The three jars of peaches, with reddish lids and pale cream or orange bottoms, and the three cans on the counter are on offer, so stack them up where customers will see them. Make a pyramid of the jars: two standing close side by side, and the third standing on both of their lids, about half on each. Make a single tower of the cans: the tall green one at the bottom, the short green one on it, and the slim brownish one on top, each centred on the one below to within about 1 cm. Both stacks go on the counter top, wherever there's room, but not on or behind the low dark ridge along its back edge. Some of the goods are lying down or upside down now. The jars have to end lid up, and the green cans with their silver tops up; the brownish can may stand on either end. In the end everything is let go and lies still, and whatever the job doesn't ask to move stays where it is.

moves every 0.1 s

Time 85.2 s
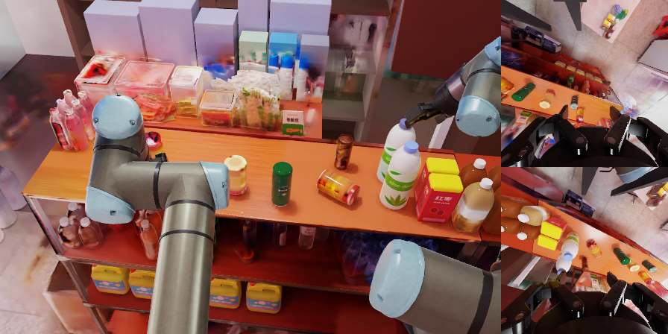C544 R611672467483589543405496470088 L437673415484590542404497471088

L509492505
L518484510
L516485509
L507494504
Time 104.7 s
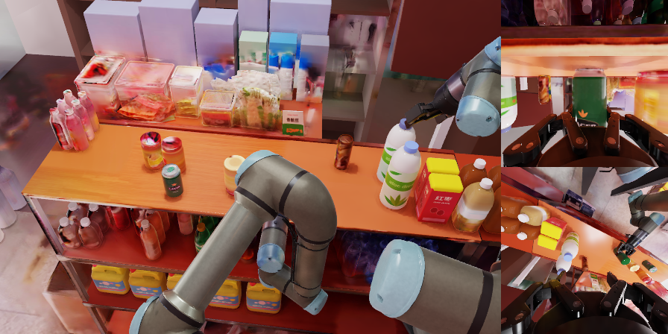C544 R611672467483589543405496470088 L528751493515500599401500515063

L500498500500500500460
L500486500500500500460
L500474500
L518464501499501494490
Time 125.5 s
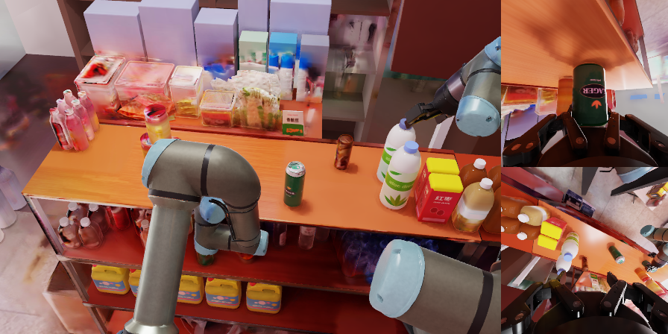C544 R611672467483589543405496470088 L431751505443526578420500441064

L500498500500500500460
L500486500500500500460
L500474500
L519461498
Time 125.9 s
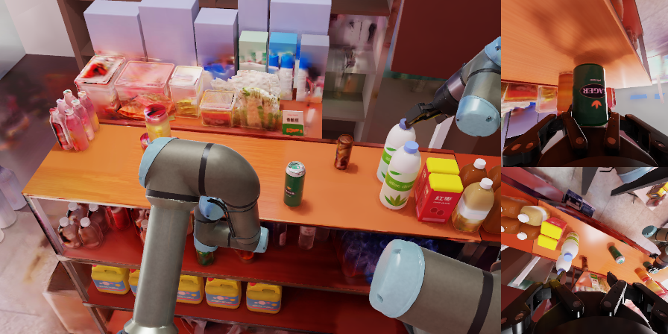C544 R611672467483589543405496470088 L431746505442526577420499441064

L538459497
L554457495
L552457495
L553457495501507499490
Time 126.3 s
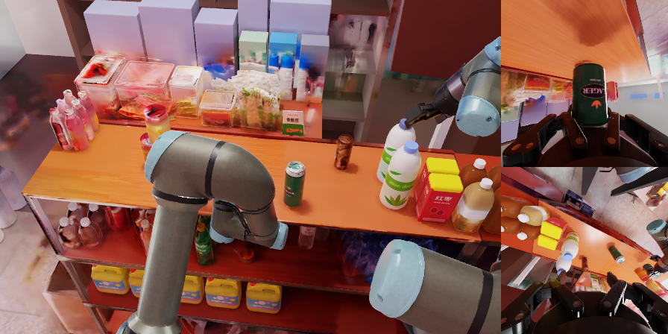C544 R611672467483589543405496470088 L448731503443526578419499441064

L553457496500514499490
L554457496500520499490
L554457496500520500490
L554457495500520499490
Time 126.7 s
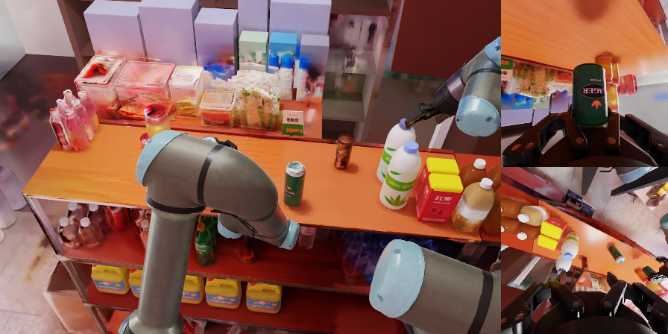C544 R611672467483589543405496470088 L468716502462527589408500461064

L554458495500520500490
L549461495500521499490
L545465496500521500490
L526479498500513500490
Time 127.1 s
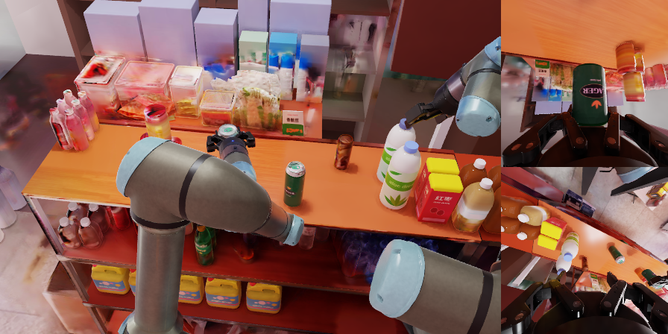C544 R611672467483589543405496470088 L485703500486528595401500485064

L511490499501506500490
hold
hold
hold
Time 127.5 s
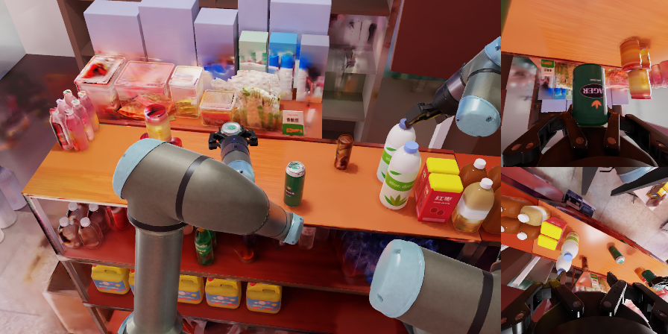C544 R611672467483589543405496470088 L486702500488527596401500488064

hold
L532503501500507500490
L606510498500523500490
L674516486501538500490
L632512486501529500490
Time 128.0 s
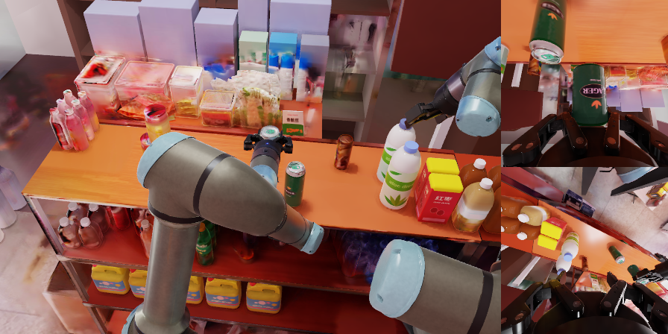C544 R611672467483589543405496470088 L517705499511527596401500511064

L589509483501519500490
L532502493500507500490
L528502493500506500490
hold
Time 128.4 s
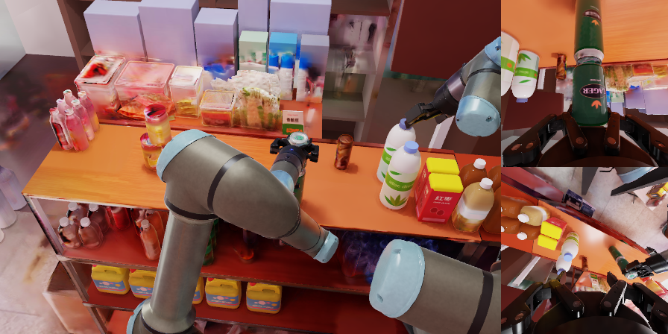C544 R611672467483589543405496470088 L539708495527527593404500528064

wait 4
L500500500
hold
L500502500
L500504500
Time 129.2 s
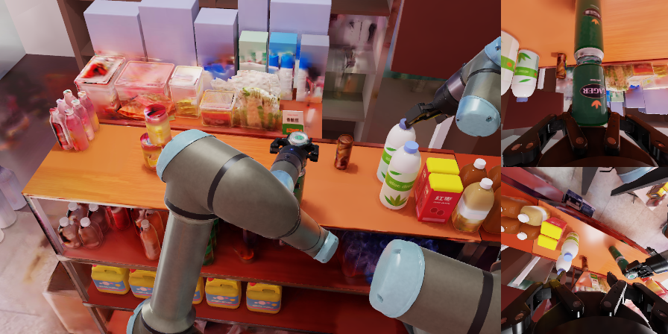C544 R611672467483589543405496470088 L539707495527526593404500528064

L500505500
L500504501
L500504501
L500504501
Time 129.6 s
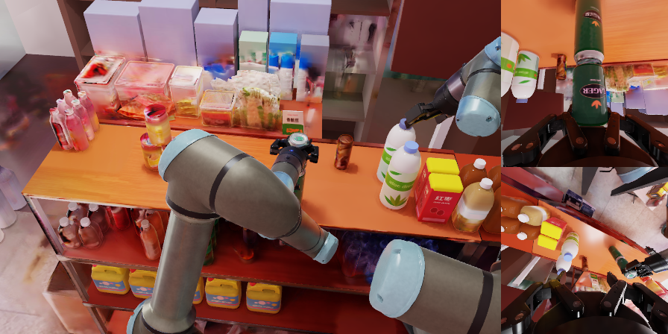C544 R611672467483589543405496470088 L539709495527526593404500528064

L500504500
L500504500
L500504500
L500504501
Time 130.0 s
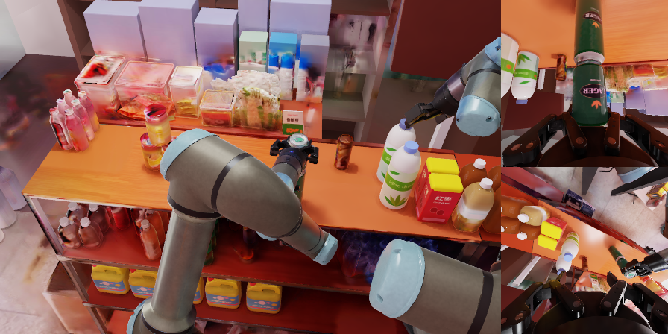C544 R611672467483589543405496470088 L539709495527526593404500528064

L500504500
L500504500
L500504500
L500505501
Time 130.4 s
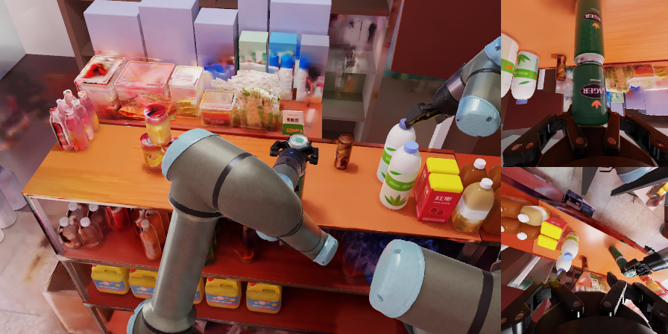C544 R611672467483589543405496470088 L539710495527526593404500528064

L500506501
L500500500500500500490
hold
hold
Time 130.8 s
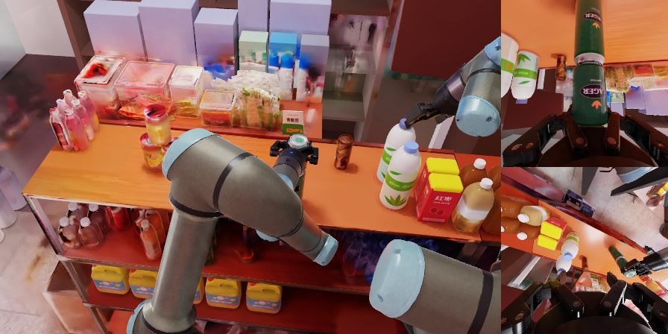C544 R611672467483589543405496470088 L539710495527525593404500528064

hold
hold
L500501500500500500525
L500500500500500500525
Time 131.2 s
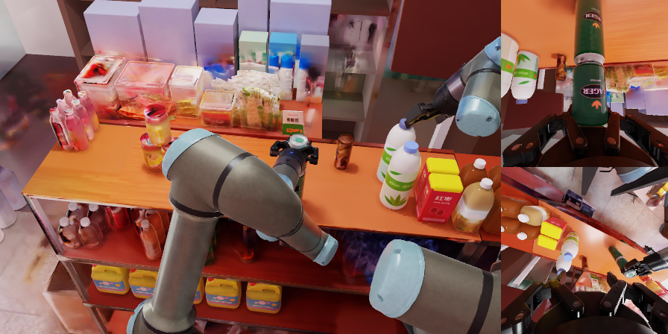C544 R611672467483589543405496470088 L539710495527525593404500528067

L500500500500500500525
L500501501500500500517
L500487500500500500505
L500474500
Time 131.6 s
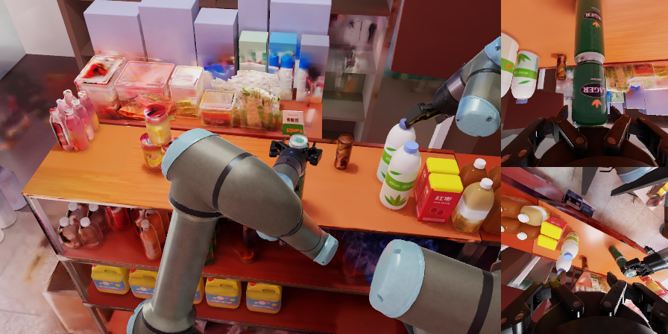C544 R611672467483589543405496470088 L539708495527526593404500528088

L500452500
L500441501
L517441509
L533450518
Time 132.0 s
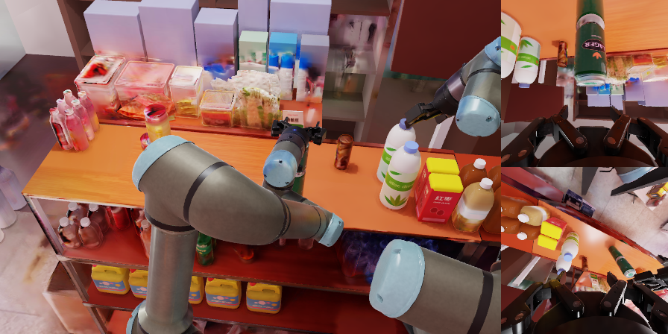C544 R611672467483589543405496470088 L542689497527525593404500528088

L547458525
L546460525
L542464523
L538467520
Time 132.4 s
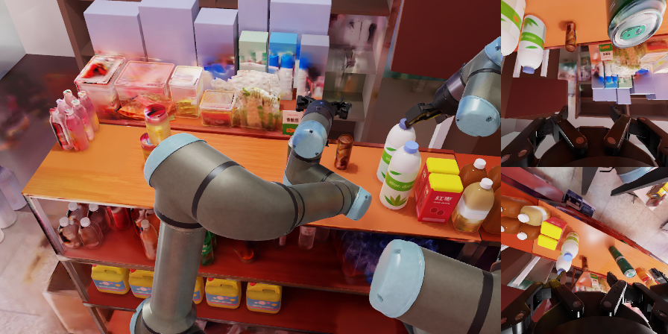C544 R611672467483589543405496470088 L558674506527525593404500528088

L522481512
L510492505
hold
hold
L505515505498500500500
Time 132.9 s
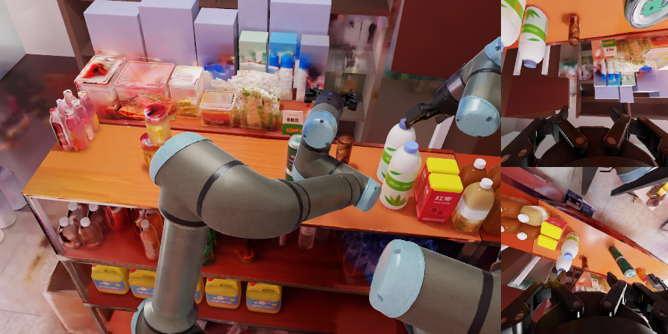C544 R611672467483589543405496470088 L563671508527526593404500528088

L519551514494500502500
L536599523489500503500
L545637526485500505500
L531597516489501503500
